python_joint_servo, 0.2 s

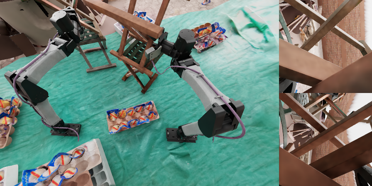R joints 18 91 78 15 -39 -95, 427 -150 426, 54 84 2, -10 4 99, 72. L joints -22 118 113 4 -40 -84, 591 276 431, 95 30 0, 3 -9 100, 69. Camera -20 -138 788, 38 4 -92, 5 -100 -2
right.servo_j([0.314, 1.595, 1.364, 0.264, -0.685, -1.660])
right.gripper.move(0.072)
left.servo_j([-0.383, 2.055, 1.979, 0.071, -0.695, -1.472])
left.gripper.move(0.069)

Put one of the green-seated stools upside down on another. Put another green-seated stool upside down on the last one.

right.servo_j([0.315, 1.599, 1.378, 0.254, -0.683, -1.668])
right.gripper.move(0.090)
left.servo_j([-0.383, 2.057, 1.991, 0.051, -0.689, -1.480])
left.gripper.move(0.090)
